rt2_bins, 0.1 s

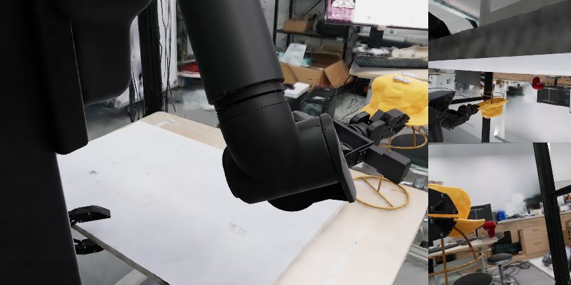R 516 -390 229, 95 -30 1, 6 15 -99, 6. L 60 84 3, 82 -57 -2, 3 1 100, 64. Camera -393 -552 589, 72 54 -45, 60 -80 0

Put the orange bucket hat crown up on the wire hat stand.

0 129 128 123 129 128 130 255 128 128 128 128 128 128 7
